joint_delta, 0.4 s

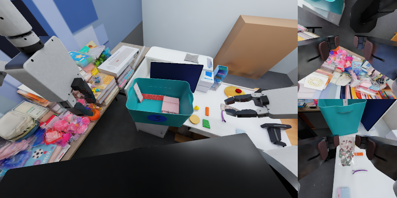R joints 2 -27 -11 -91 139 81 -94, 301 -535 223, 38 66 -65, 86 -52 -3, 55. L joints -22 78 -31 -97 -120 120 -9, 331 234 346, 1 1 -100, -100 4 0, 60. Torso joints 268. Base. Head -8 54. Camera 62 -10 745, 57 -8 -82, -14 -99 0

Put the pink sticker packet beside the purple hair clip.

R517417395483480411455499 L500500500500500500500499 B500500500
